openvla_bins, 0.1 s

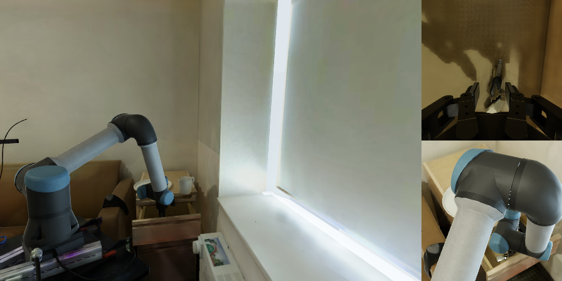R -306 523 1296, -2 99 13, 24 13 -96, 38. Camera 540, 2 -99 -13

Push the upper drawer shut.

128 128 128 128 128 128 115
